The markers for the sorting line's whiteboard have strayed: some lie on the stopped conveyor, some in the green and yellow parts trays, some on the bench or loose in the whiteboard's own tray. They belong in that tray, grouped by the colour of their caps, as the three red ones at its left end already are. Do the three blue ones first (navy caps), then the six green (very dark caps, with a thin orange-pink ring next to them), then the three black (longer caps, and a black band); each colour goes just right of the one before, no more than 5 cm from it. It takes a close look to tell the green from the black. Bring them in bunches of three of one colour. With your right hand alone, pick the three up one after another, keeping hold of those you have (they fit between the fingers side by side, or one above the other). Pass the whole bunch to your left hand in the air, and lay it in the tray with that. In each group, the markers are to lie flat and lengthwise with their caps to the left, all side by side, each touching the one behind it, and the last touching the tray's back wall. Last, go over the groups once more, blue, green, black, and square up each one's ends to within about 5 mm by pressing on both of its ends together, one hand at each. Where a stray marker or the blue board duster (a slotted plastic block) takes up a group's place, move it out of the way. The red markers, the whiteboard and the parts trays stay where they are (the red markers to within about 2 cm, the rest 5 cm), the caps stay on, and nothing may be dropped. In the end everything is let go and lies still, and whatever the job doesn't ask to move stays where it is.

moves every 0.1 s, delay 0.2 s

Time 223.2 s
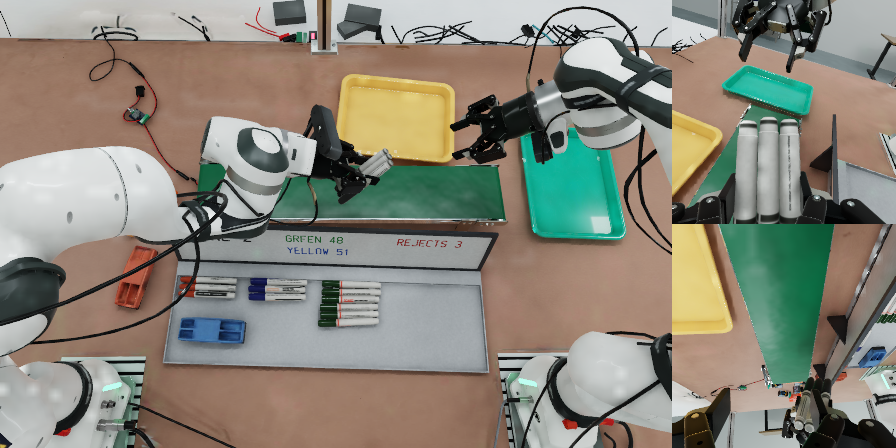C570 R572706371428570498495492400070e629606265 L530713355586551507521478405052e407620279

R581514473508489464500 L525504476504504519490
R581513473507489464500 L525505477504504518490
R581512474506488464500 L525506478504504517490
R574511477505489467500 L527507478504504516490
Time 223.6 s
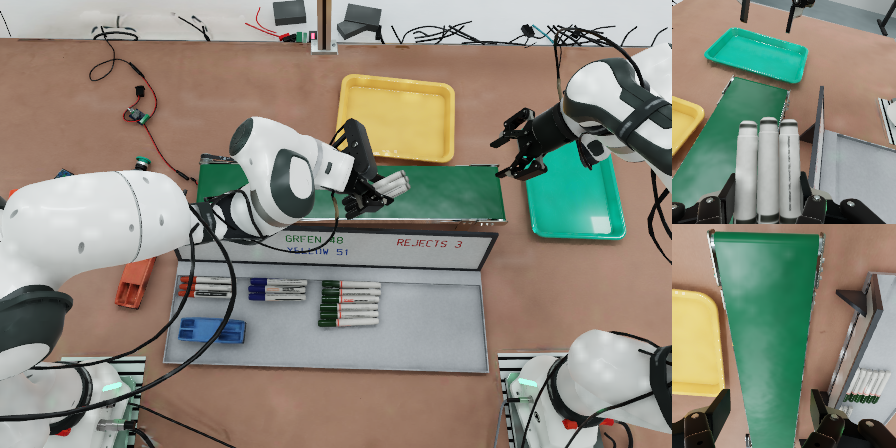C570 R596711362457590498504499400070e624605253 L537715345573568504520484403052e411620275

R566510481504489470500 L528509477503505516490
R551510486504491476500 L535515467503507519490
R540510491503492480500 L542519458504509523490
R525507497503493486500 L550523451505510523490
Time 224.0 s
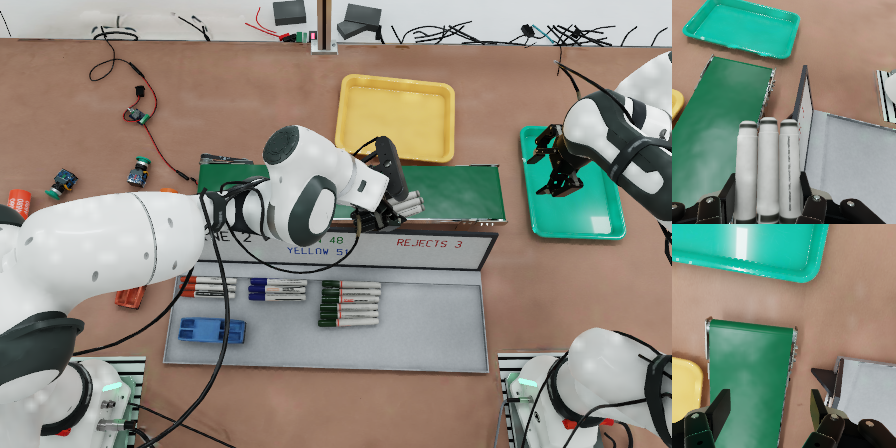C570 R617714355485599498512500401070e619606244 L543716334561579503518489402052e416621270

R515503501502494490500 L555525448505511521490
R509500505502495493500 L557528449506511517490
R506498506502495494500 L556530451506511514490
R506498507502496495500 L550538459507509511490
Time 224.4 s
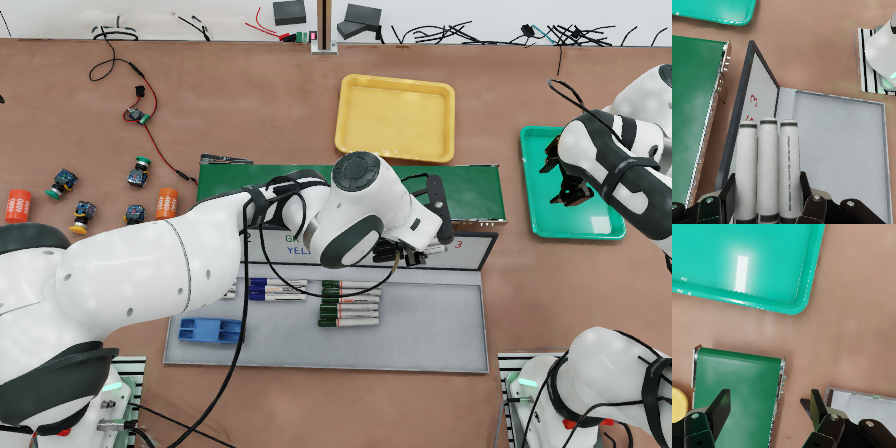C570 R624717351495600498515499401070e616607241 L555721315542591497510493401052e425627265

R505498507502496495500 L545544466507508508490
R504498506502496496500 L537548477506507505490
R502498504501497498500 L530550485506505503490
R501498503 L520550496505503502490
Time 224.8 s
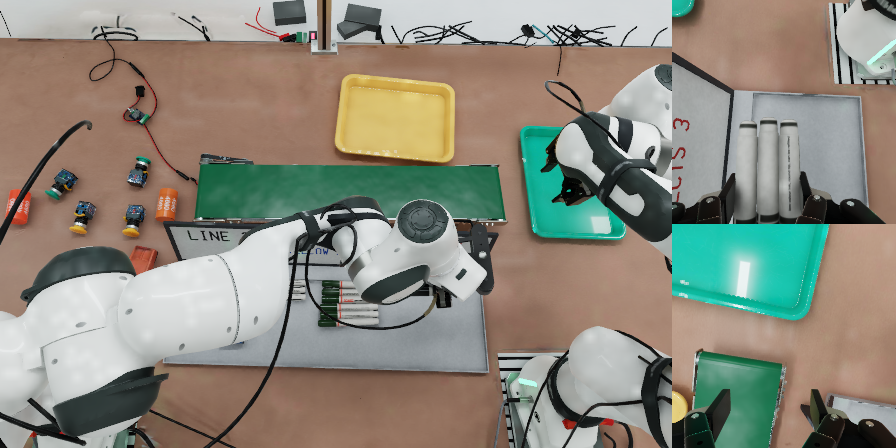C570 R625717352498600499517500401070e616607241 L568731298533594496501495400052e436639262

R500498502 L514548504505502501490
R500498502 L510547508504501501490
R500499502 L509546509504501500490
R499499501 L509532509504501500490
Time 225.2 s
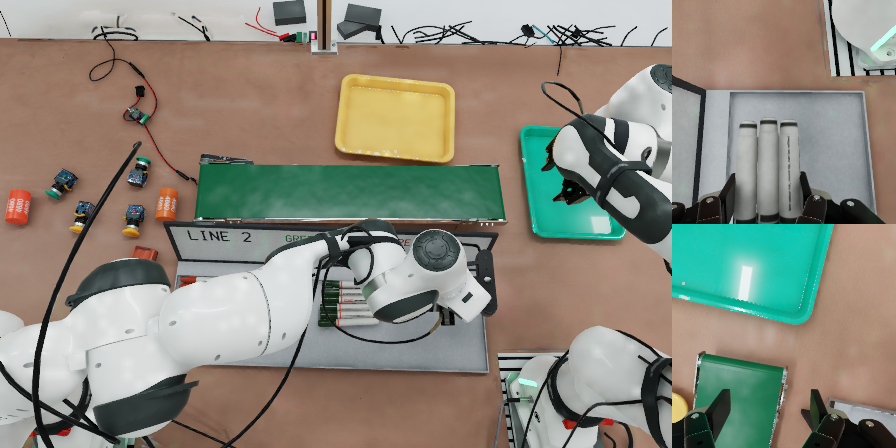C570 R625717353500600500518500402070e615607241 L572746293531595496498497400052e443648262

R499499501 L509519509503501499490
L508507509503501500490
L508500509503501500490
L507499509503501500490
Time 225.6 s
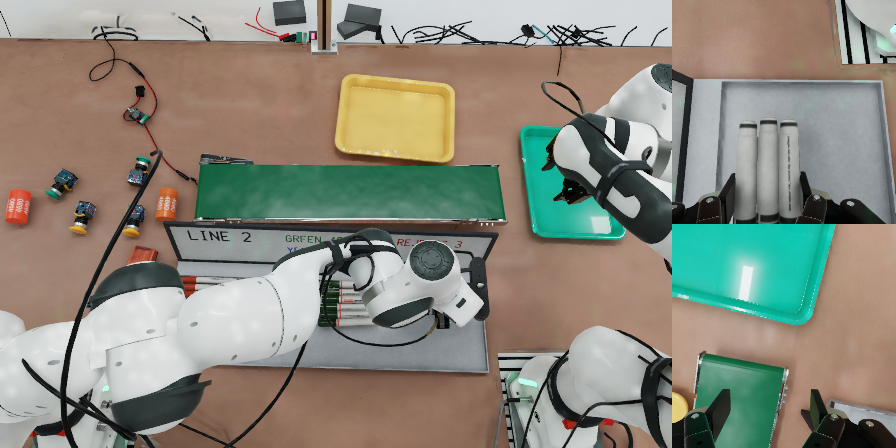C570 R626717353500600500519500402070e615607241 L572756293530595497498497400052e445653262

L505501508503501500490
L504503506
L502504504
L501504502
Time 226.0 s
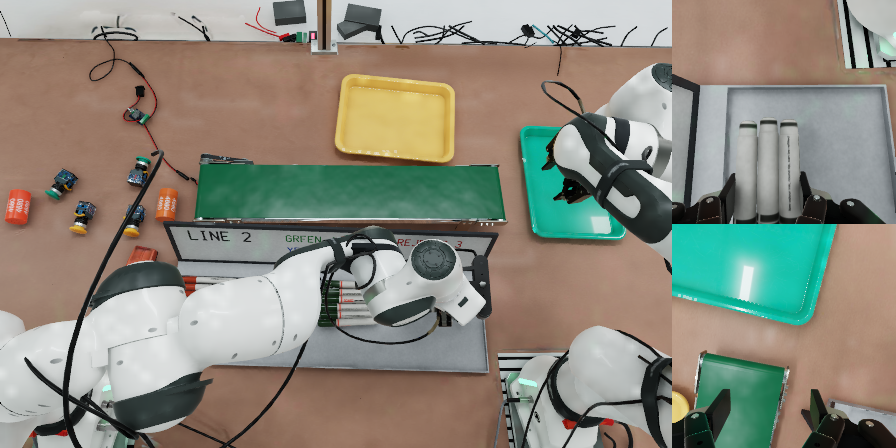C570 R625716353500600501519501402070e615607241 L573755295531595498497499400052e445654262

hold
hold
L499498499
L499498499
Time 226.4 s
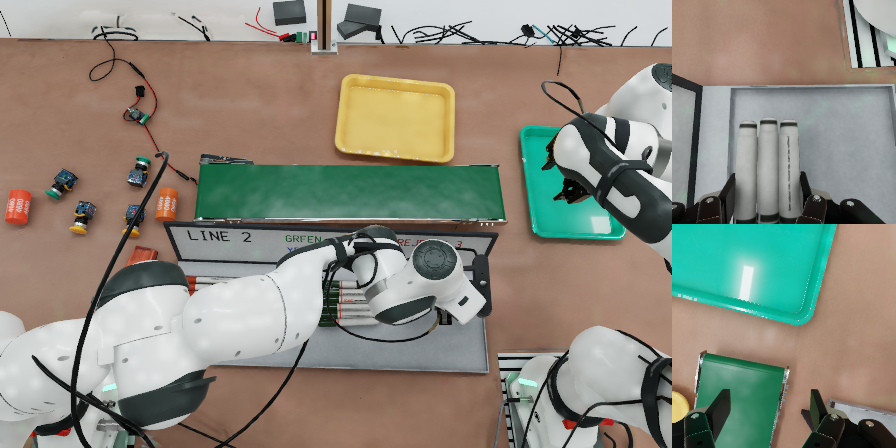C570 R625716353500600501519501402070e615607241 L574757296531595499497500400052e446656263

L499498499
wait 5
L497511503
L494524506
L494534507
L494541508
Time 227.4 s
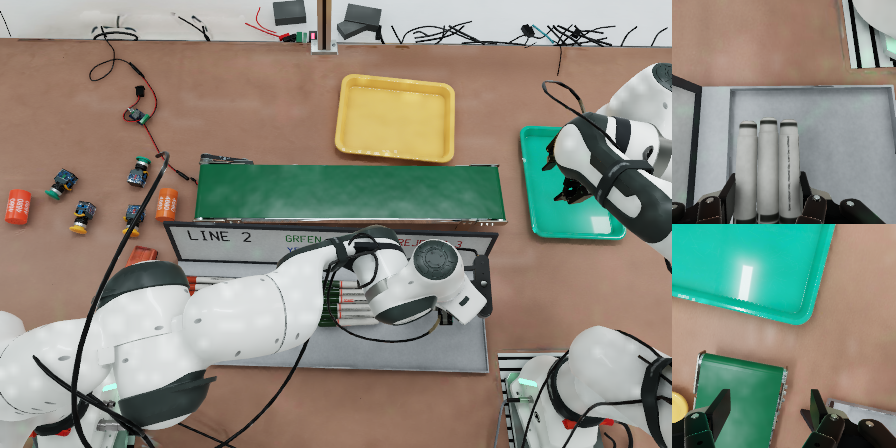C570 R626716353500600500519500402070e615607241 L574757296531595499497500400052e446656263

L497538507
L499531505
L501521503
L503513503501502498490
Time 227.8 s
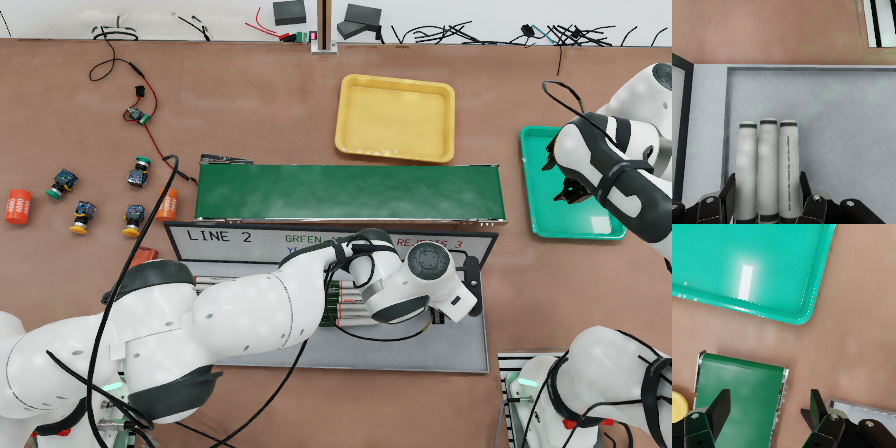C570 R625716353500600500519500402070e615607241 L572767297529596499498499400052e447660265

L504507502501502498490
L504504503501502498490
L505503503501502498490
L505503503501502498490
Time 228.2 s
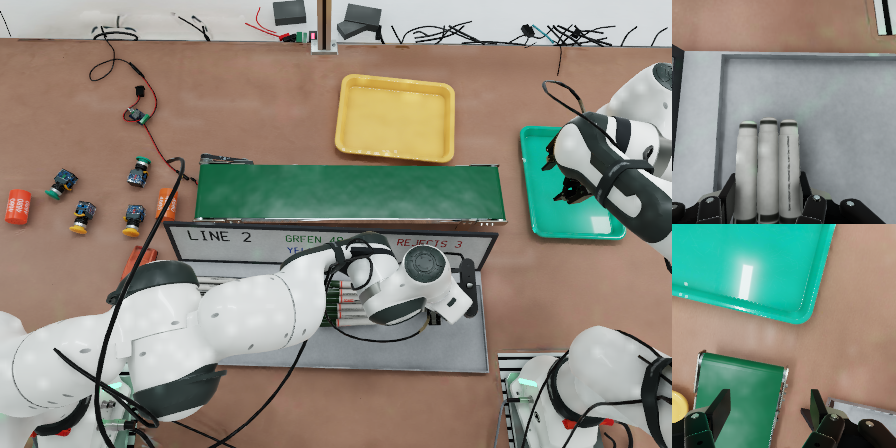C570 R625716353500600500519500402070e616607241 L571771297529596499499499400052e448662265

L505503503501502498490
L504503503501502498490
L503503502
L502502501
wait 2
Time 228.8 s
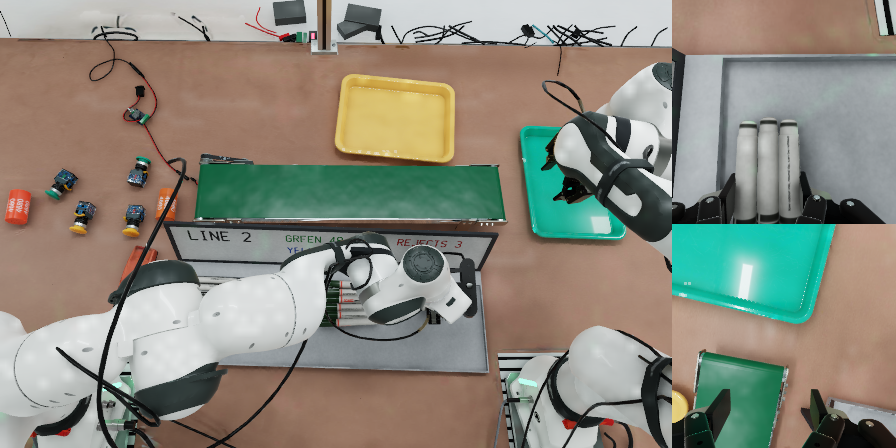C570 R625717353499600500519500402070e616607241 L572771298530595499497500400052e448663265

hold
hold
L499500500499500500514
L499500500499500500507
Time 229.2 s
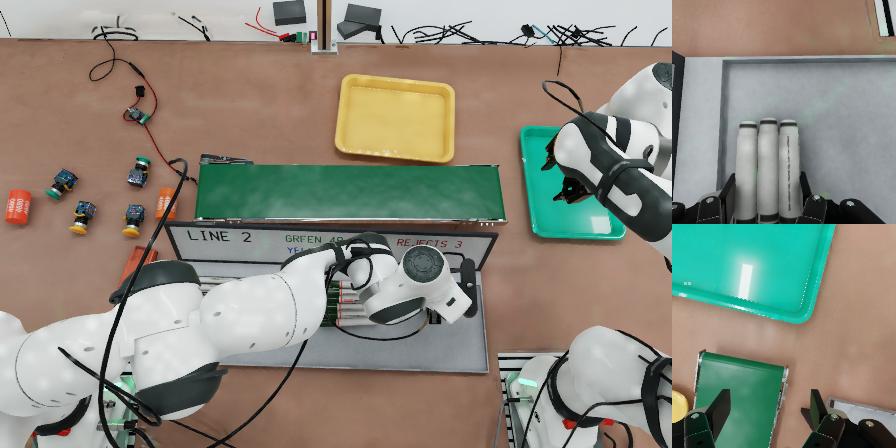C570 R625717353499600500519500402070e616607241 L572772298530595499497500400052e448663265

L499500500499500500507
hold
hold
hold
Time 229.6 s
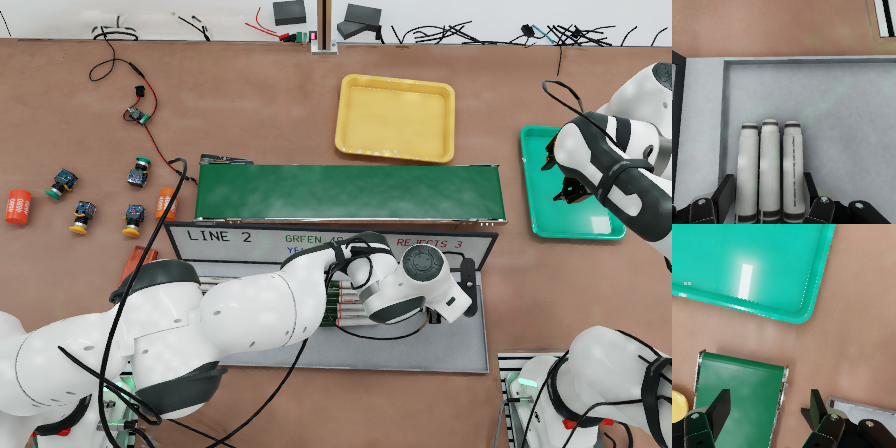C570 R625717353499600500519500402070e616607241 L572771299531595499497500400059e448663266

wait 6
L499491499
L499481499
L499475499
L498471499
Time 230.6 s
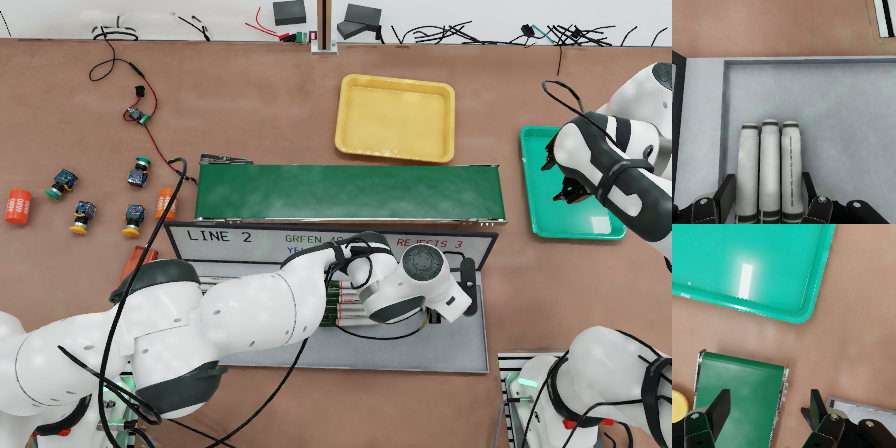C570 R625716353499600500519500402070e616607241 L572771299531595499497500400058e448663266

L489478483500500501460
L480486468500500501460
L473494459500499502460
L470496457501499502460
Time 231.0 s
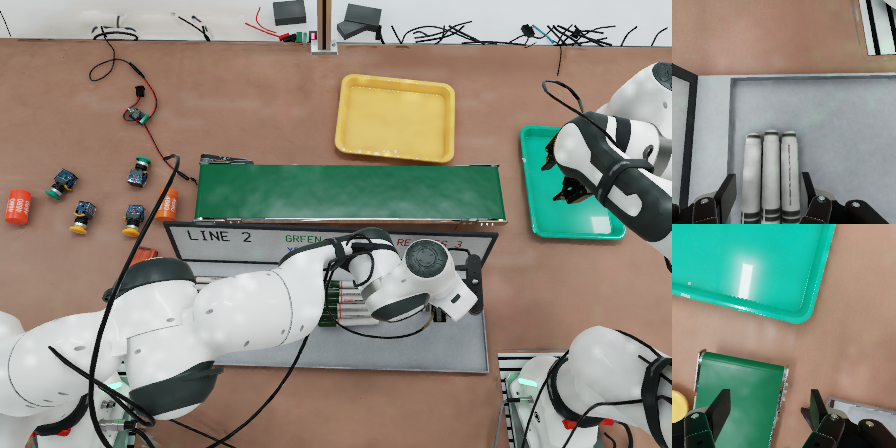C570 R625716353499600500519500402070e616607241 L574765297532595498496499400049e447660265

L474499470501498502475
L479501483502498501482
L484511496502497501494
L488522502502497501500
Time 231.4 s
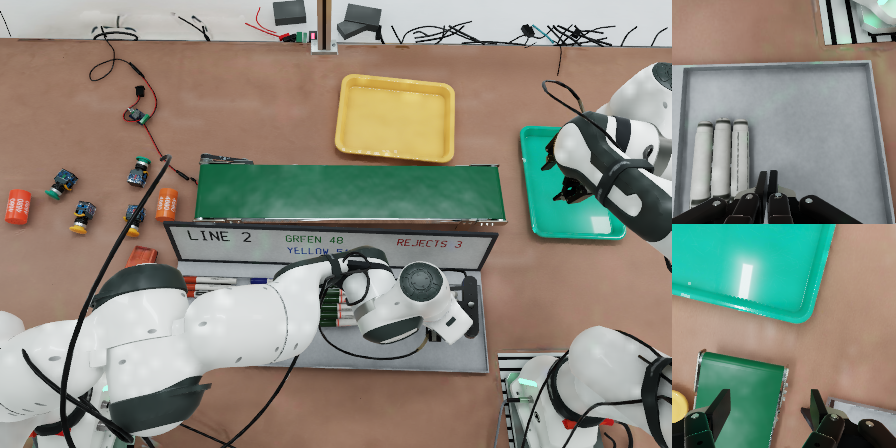C570 R625716353499600500519500402070e616607241 L570765286531595496494498400003e445654261

L490519503502497501500
L494513503502497500500
L497506503502497499500
L497501502502497499500
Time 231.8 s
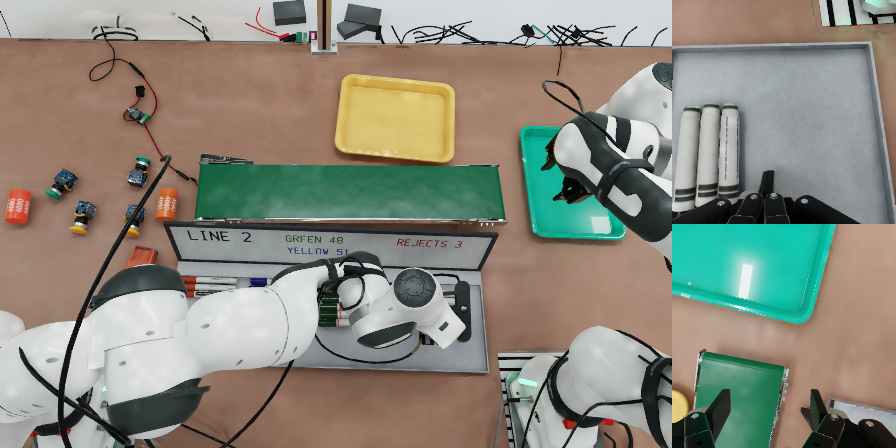C570 R625716353499600500519500402070e616607241 L567769285530595497494498400000e445653261

L497500507
L497500513
L497500517
L497500520
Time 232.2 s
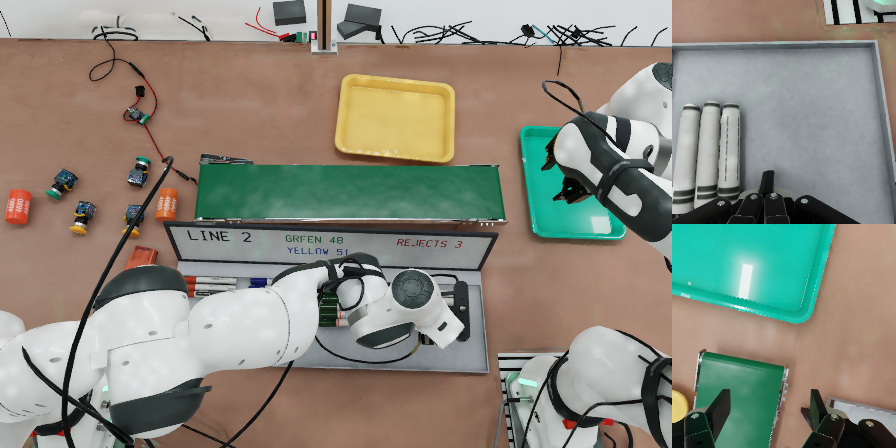C570 R625716353499600500519500402070e616607241 L567770286531595497495499400000e445654261

L498500519
L500500516
L501500513
L502500510
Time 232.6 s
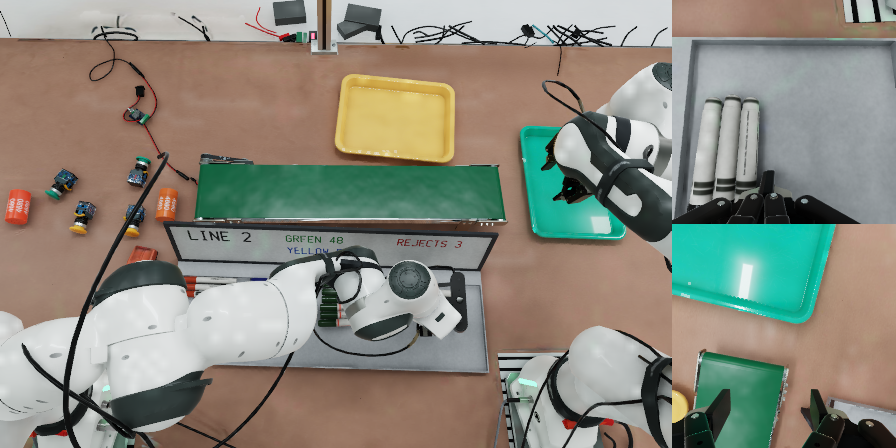C570 R625716353499600500519500402070e616607241 L566770290531595498498499400000e445654263

L503500508
L503500507
L503500506
L503501505
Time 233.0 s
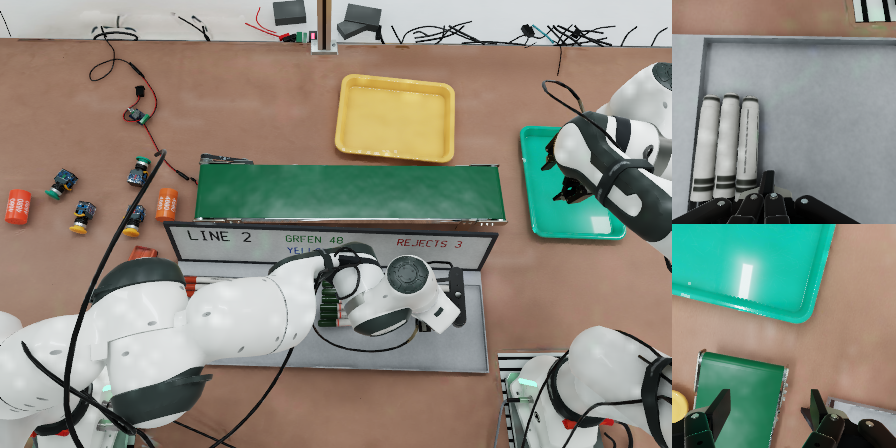C570 R625716353499600500519500402070e616607241 L566770293531595498499499400000e445654264

L503501504
L503501504
L503501504
L502502503
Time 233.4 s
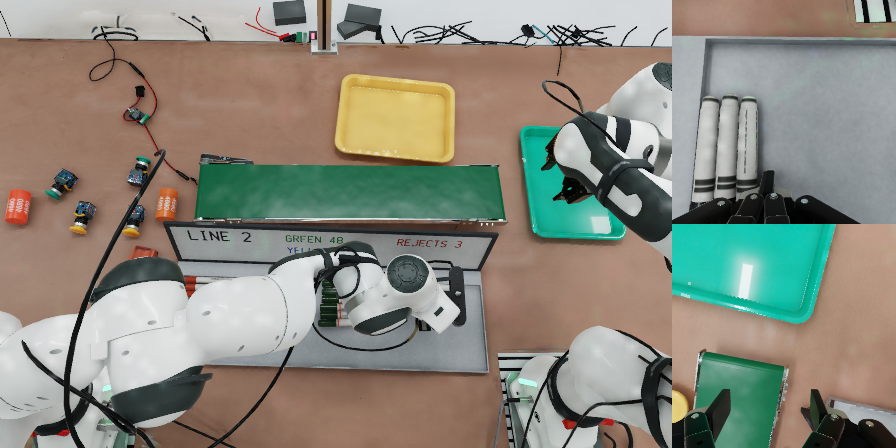C570 R625716353499600500519500402070e616607241 L566770293531595499498499400000e445654264

L501502503
L500502503
L499502503
L499501503
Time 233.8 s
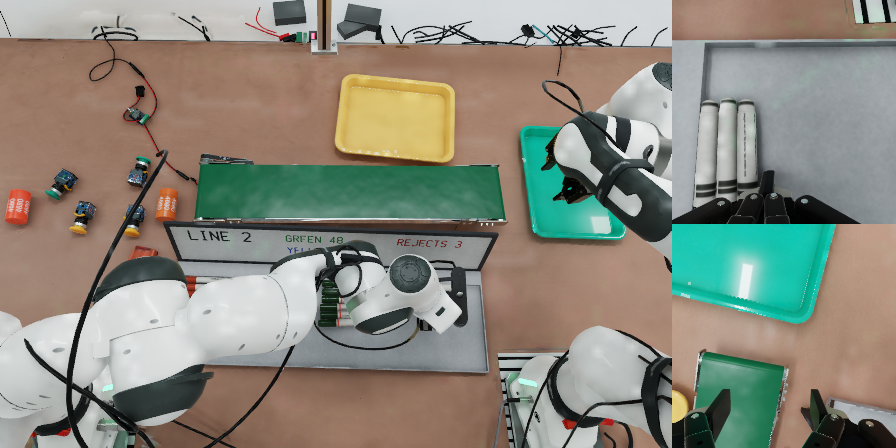C570 R625716353499600500519500402070e616607241 L567770293531595499497500400000e445655264

L499501503
L499501503
L499501503
L499501503
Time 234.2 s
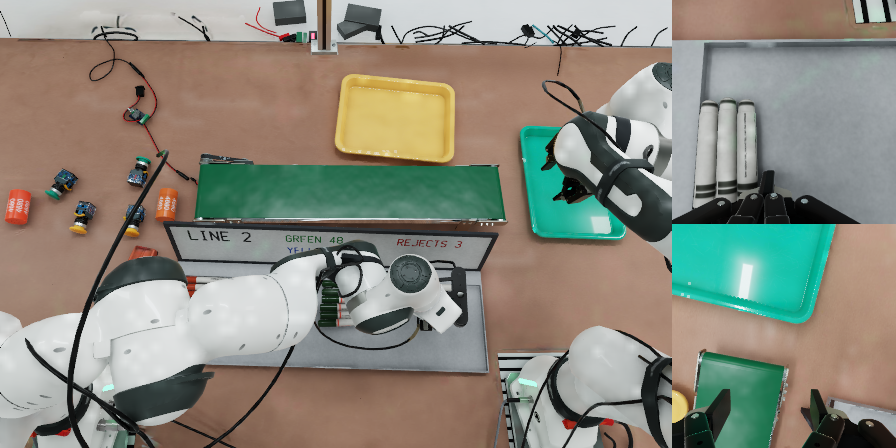C570 R625716353499600500519500402070e616607241 L567770293531595499497500400000e445655264

L499501503
L499501503
L499496495
L499492488
L499481488
L499470489
R489500501 L490466489499499501500
R477500503 L480467489
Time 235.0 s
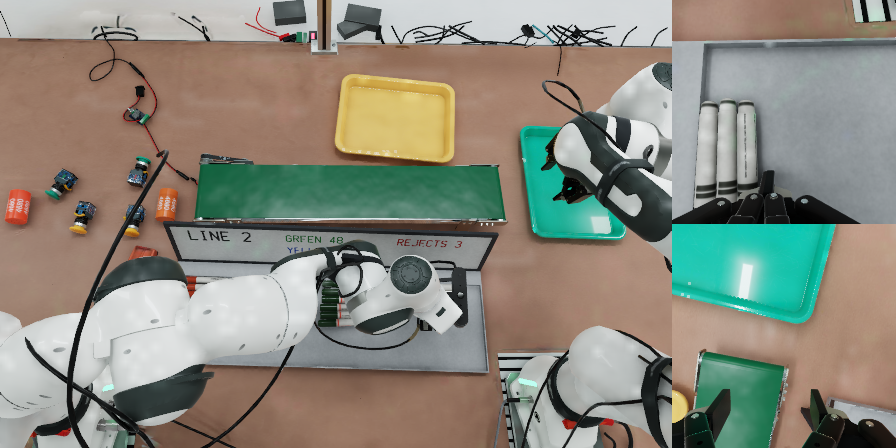C570 R625716353499600500519500402070e616607241 L567769293531595500496501400000e445654264

R454503505500502500500 L461474490498499504500
R435506507500503500500 L445483490498499506500
R412508510500504501500 L424487491498500507500
R397509512499505502500 L411488491499500508500
